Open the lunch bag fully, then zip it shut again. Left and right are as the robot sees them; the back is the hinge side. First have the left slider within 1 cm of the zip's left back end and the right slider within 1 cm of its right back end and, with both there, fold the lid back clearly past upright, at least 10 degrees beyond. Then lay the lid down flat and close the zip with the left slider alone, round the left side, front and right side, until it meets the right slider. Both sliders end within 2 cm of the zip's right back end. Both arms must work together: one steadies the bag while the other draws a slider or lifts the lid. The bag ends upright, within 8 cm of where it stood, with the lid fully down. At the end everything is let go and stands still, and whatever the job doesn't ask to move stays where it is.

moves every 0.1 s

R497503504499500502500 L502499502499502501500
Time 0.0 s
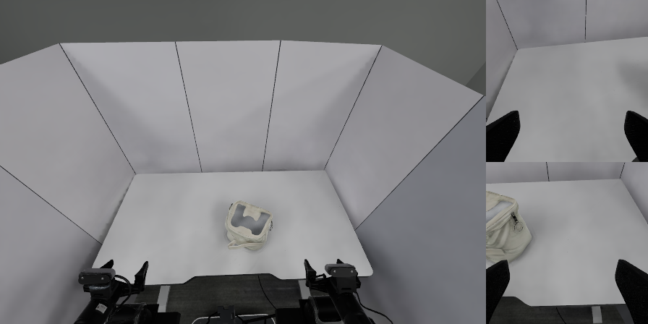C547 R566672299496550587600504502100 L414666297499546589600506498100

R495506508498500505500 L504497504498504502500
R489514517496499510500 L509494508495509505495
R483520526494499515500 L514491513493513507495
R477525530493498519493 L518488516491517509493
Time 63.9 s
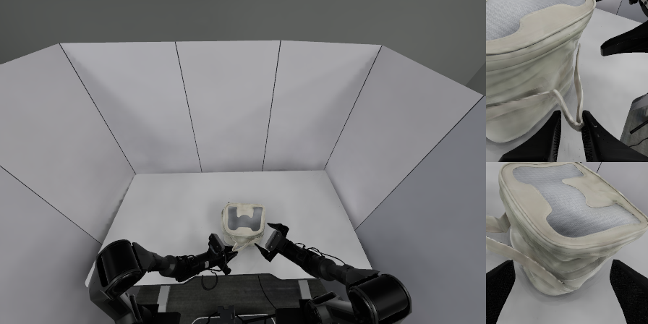C547 R522699334436543563559475577089 L495710321576548544556486418019

R496487496498500513500 L491499513496490498490
R496488497498500511500 L491500512496490498490
R497490497499500510505 L491500512496491498490
R498490498499500509505 L491499512497491498490
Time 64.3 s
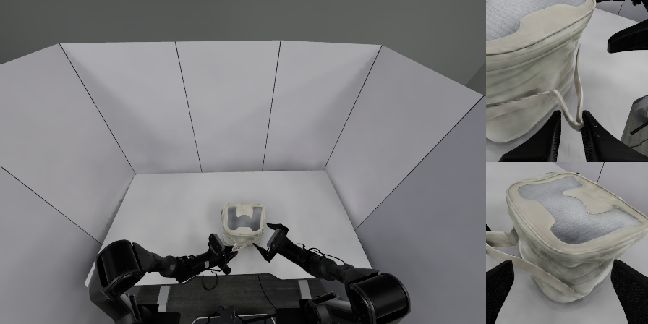C547 R521697333431539562561485578092 L495710321576548544557486419019

R499491499500500507500 L491499512497491498490
R500492499501499504500 L491500512496491498490
R501494500 L491500512496491498490
R502494500 L491499512496491498490
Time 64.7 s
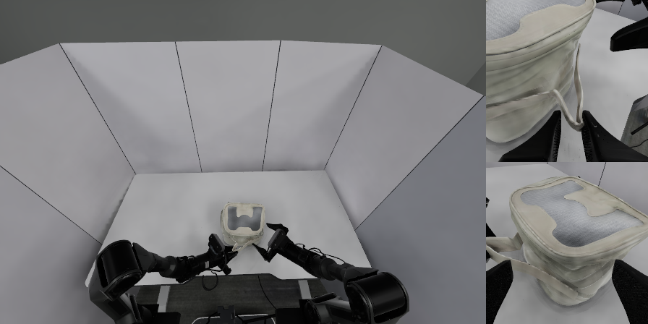C547 R520697333430537560561488578093 L495710321575548545557486419019

R501494501 L491499512496491498490
R502494501 L491500512496492498490
R501494501 L491500512496492498490
R501494501 L491499512496492498490
R501494501 L491499513496491498490
R501494501 L491500513496491498490
R501494501 L491500513496491498490
R501493501 L491499512496492498490
R501493501 L491499512496492498490
R501491499503500501500 L491500512496492498490
R501490498504499502500 L491500513496491498490
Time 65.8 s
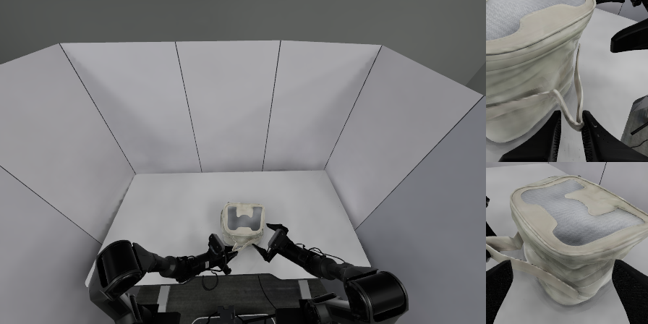C547 R520697333429537560561489578093 L495710321575548545557486419019

R500488497504498502500 L491499513496491498490
R498486495505497502500 L491499512496492498490
R494487497504498502500 L491500512496492498490
R492488500504499501500 L491500512496492498490
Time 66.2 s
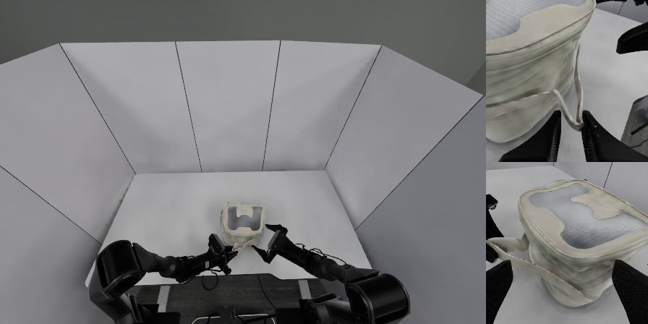C547 R519696331427536558559489580094 L495710321575548545557486419019

R492489503504500501500 L491500512496492498490
R494490505504501501500 L492500512497492498490
R495488505505500500500 L492500511497493499490
R495487504505499500500 L493500510497493499490
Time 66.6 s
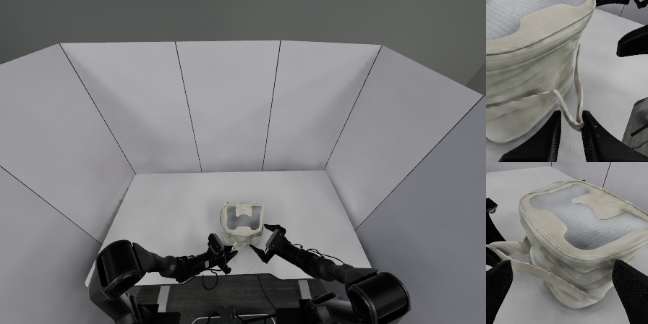C547 R517696332428537559561491579094 L494710322575548546558485420019

R496484504505499500500 L493500510497494499490
R496480504505498500500 L493500509498494499490
R496476504505498501500 L494500509498494499490
R496473505505498501500 L494500509498494499490
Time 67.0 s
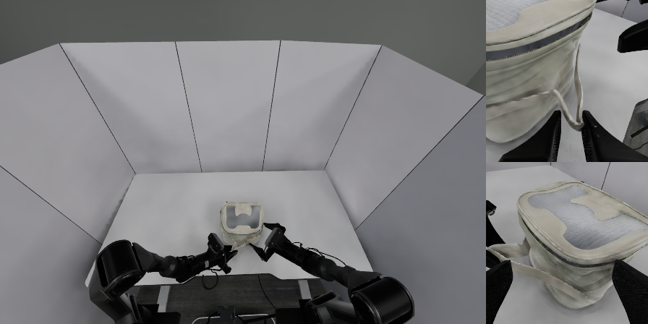C547 R517694332429538559561491579094 L494710322575548546559485420019

R496472506505498501500 L494500508498495499490
R496472506506498501500 L494500507498495500490
R497473506506498501500 L495500507498496500490
R497474506506498501500 L495501506498496500490
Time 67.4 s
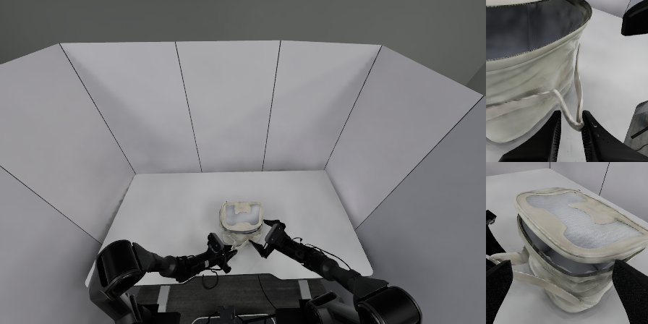C547 R516690334429538559561492579094 L494710323575547547559484421019

R497476505506498501500 L495501506498496500490
R498476505506498500500 L495501506499496500490
R498476506507498501500 L495501506499497500490
R498476506507498501500 L496501505499497500490
